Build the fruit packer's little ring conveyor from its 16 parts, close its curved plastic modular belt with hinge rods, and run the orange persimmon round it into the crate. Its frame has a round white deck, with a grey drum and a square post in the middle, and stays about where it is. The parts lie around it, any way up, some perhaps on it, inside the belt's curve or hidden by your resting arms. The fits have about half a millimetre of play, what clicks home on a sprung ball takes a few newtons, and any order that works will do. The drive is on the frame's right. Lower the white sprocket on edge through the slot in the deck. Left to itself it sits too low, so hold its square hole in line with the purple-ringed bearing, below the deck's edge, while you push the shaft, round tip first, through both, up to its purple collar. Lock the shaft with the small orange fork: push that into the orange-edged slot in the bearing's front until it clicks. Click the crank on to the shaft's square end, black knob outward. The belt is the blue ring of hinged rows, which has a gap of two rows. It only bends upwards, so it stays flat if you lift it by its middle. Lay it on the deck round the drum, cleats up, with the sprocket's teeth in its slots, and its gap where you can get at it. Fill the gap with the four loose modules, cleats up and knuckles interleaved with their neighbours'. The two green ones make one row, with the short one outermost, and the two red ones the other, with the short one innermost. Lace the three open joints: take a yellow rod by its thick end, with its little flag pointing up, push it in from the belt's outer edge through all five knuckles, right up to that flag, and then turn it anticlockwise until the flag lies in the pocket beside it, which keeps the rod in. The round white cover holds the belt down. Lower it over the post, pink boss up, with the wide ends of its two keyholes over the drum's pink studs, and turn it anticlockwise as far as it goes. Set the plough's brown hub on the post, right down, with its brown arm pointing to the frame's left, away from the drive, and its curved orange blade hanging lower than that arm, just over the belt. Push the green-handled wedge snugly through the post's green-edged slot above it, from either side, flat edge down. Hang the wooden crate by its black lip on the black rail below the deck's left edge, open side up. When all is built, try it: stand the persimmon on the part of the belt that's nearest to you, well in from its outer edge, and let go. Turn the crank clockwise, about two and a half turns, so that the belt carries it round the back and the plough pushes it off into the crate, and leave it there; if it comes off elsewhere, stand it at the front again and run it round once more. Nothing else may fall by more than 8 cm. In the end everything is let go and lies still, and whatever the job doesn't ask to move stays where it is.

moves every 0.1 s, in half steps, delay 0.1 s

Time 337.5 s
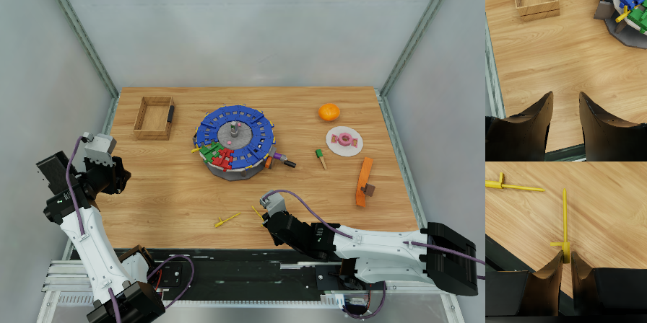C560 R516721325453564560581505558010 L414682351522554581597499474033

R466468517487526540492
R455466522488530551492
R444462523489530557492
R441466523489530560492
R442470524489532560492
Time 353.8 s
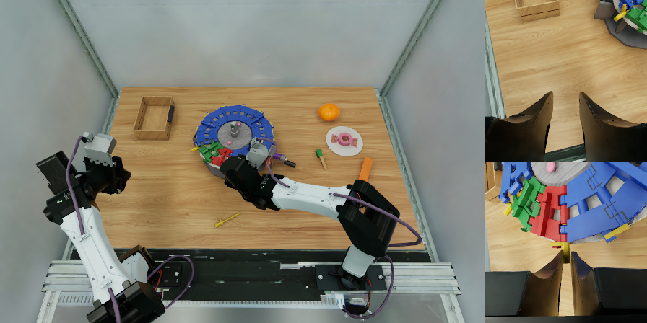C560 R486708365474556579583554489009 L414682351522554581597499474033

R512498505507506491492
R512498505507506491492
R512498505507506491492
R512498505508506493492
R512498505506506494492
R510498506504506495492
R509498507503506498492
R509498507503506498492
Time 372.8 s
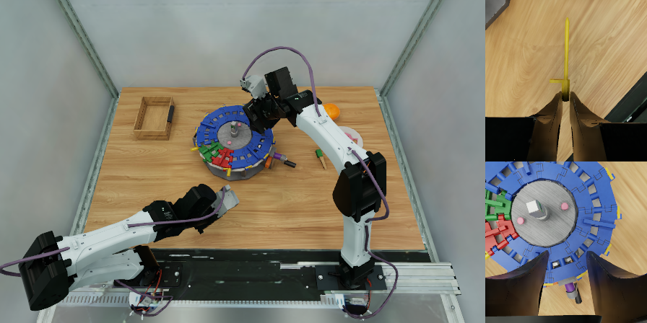C560 R508690400447571546566500576050 L472722331540580545551522417009

L448456554547476533491
L448454554549476532491
L446454555550476533491
L445458553549476536491
L444462551549476536491
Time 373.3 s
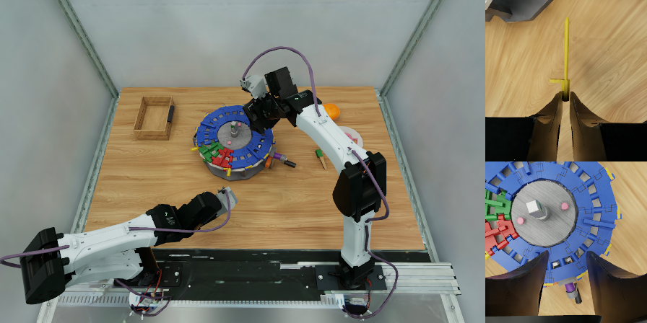C560 R508690400447571546566500576050 L465718339520571567552550431009

L444464551549476536491
L442464548549476536491
L446464546548478535491
L452462540544480532491
L458464536539482528491
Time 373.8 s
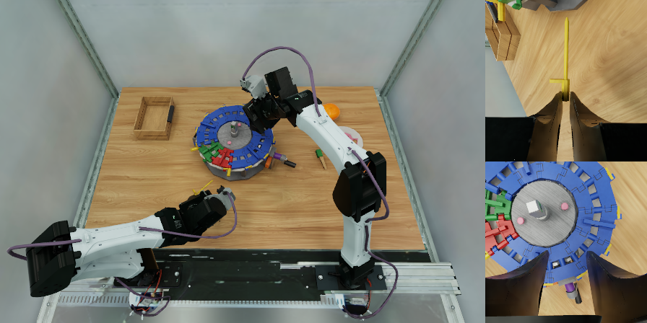C560 R508690400447571546566500576050 L457715346500555584546574451009

L473466532533486520491
L482470529525488515491
L491474528518490510491
L493476527515490510491
L491478528514490508491
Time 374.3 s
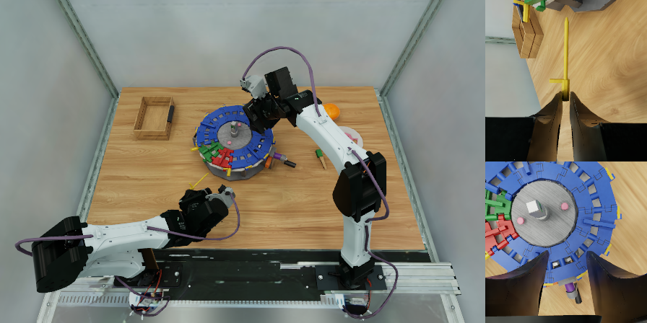C560 R508690400447571546566500576050 L455714351493545589541583461009

L494476525513492506491
L492476518512492505491
L491478512510492506491
L489482509507492505491
L488482507507492505491
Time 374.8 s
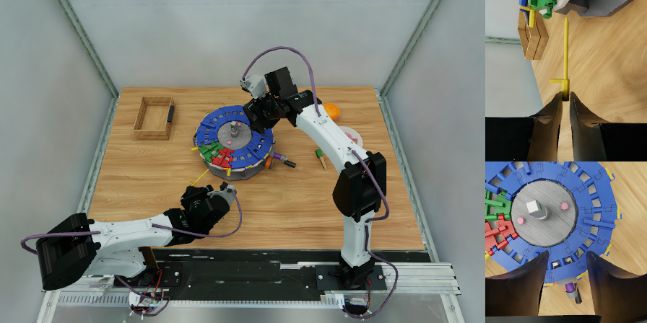C560 R508690400447571546566500576050 L456713353492542590541584464009

L488482507506494503491
L488482507506494503491
L488484507505494504491
L488484507505494504491
L488484507505492504491
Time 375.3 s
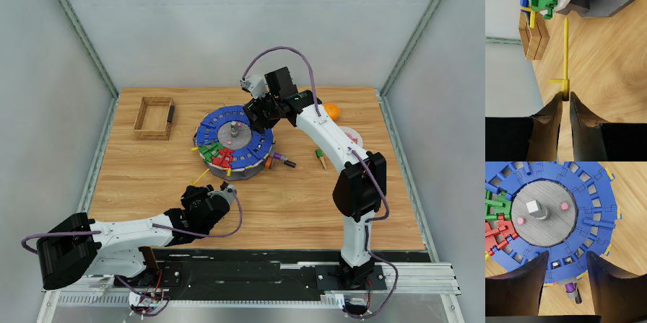C560 R508690400447571546566500576050 L456713353492542591540584465009

L488484507505494504491
L488484507505494504491
L488484507505494504491
L487484505506492503491
L490484506506494503491
L490484506505494501491
L491486505504494502491
L491486505504494502491
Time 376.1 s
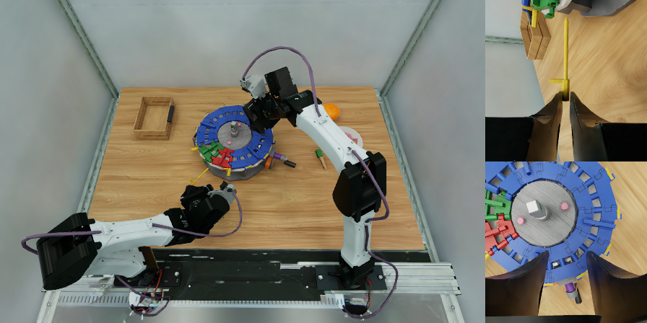C560 R508690400447571546566500576050 L455712353491541591540585465009

L493486504504494502491
L493488504504494502491
L493486504504494502491
L493486504504494502491
L493486504504494502491
L493486504504494502491
L493486504504494502491
L493488504
L497490502
L498494501
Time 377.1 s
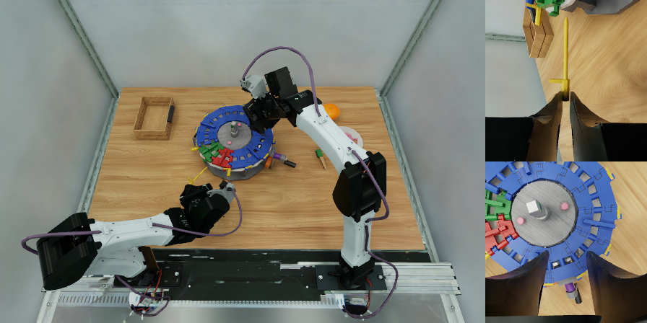C560 R508690400447571546566500576050 L454711354489540591540586467009

hold
hold
hold
hold
hold
hold
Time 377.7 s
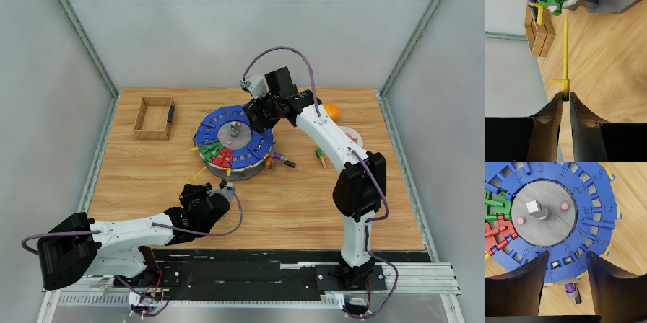C560 R508690400447571546566500576050 L454711354488540591539586468009

hold
hold
hold
L505496504502496499491
L509494507503492501491
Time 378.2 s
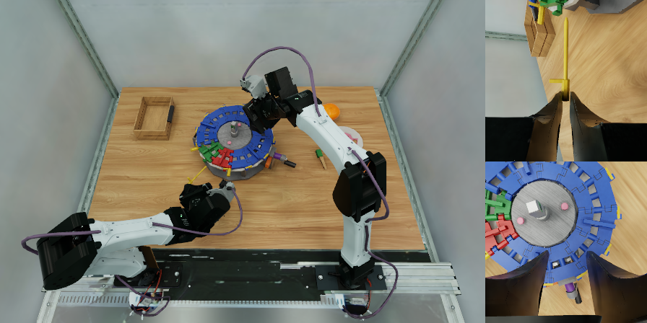C560 R508690400447571546566500576050 L454711354488540591540586468009

L509494507503494501491
L504496502
hold
hold
hold
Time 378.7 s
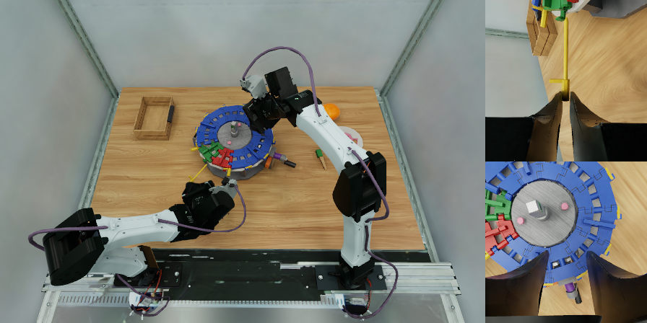C560 R508690400447571546566500576050 L455710355485539591540586470009

hold
L502500503
L505500509
L507500512
L509500511
L508498509
L507496508
L507496508
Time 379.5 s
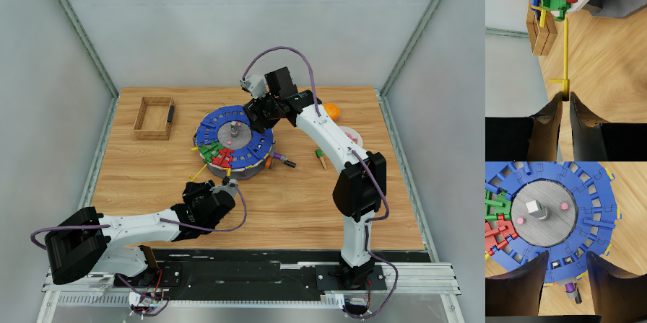C560 R508690400447571546566500576050 L456711355484539591540587470009

L507496508
L507496508
L507496508
L507496508
L506496506
L506498503
L504502502
L503502501
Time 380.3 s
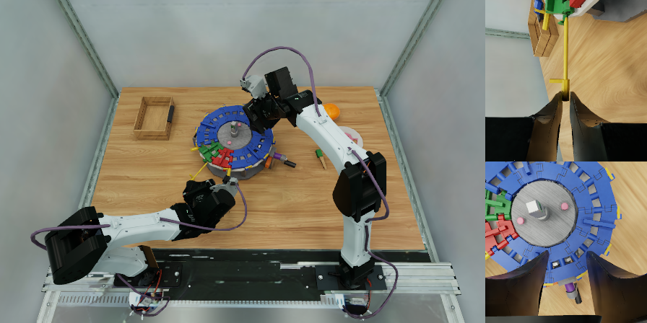C560 R508690400447571546566500576050 L456710356485538591540587471009

L503504501
L502504499
L502504499
L502504499
hold
L502504499
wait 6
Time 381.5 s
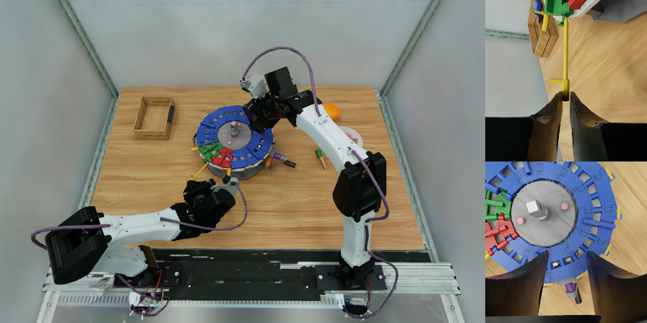C560 R508690400447571546566500576050 L456710356485538591540587470009

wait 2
L500500500
L501500502
L503500505
L505500509
L506498510
L510494513
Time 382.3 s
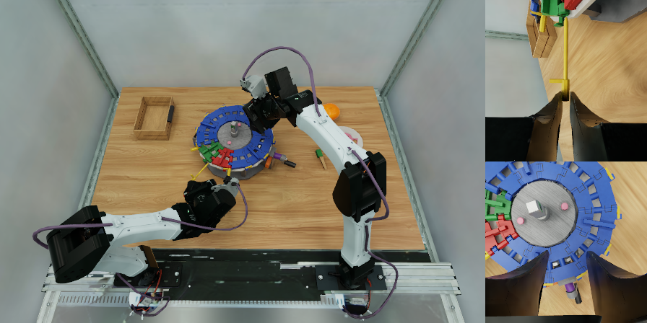C560 R508690400447571546566500576050 L457711357485539591539587469009

L511492515
L513492514
L509494511
L510492508
L510492508
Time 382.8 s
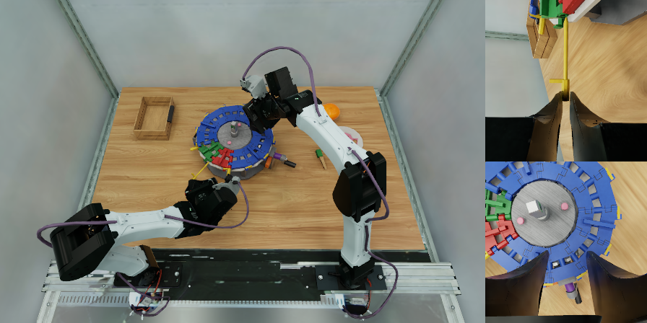C560 R508690400447571546566500576050 L457711358484539591538587469009

L510492508
L510492508
L510492508
L510492508504500495491
L510492508503500494491
L507494505503500494491
L506494503503500494491
L502496499503500494491
L497498495503500494491
L494498490503500494491
L491498484503500494491
L488498484503500494491
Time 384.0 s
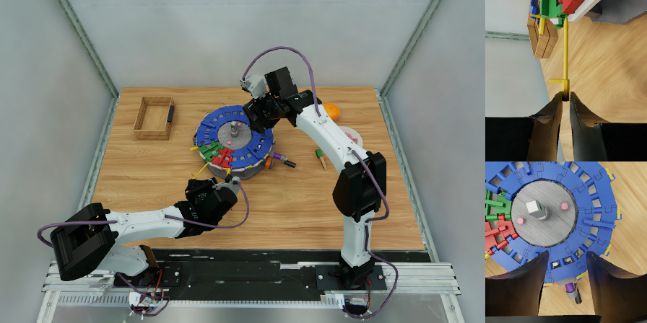C560 R508690400447571546566500576050 L457710358484538591538587470009

L483500480
L480504474
L479506473
L479508475
L477508481
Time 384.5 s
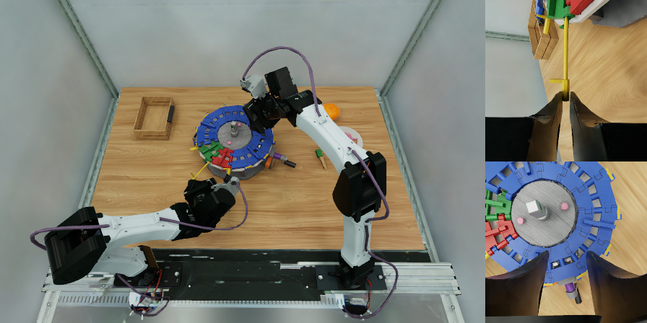C560 R508690400447571546566500576050 L457709356487538592542586471009

L477510484499496505491
L478510485499496505491
L478508485
L480508486
L480508486
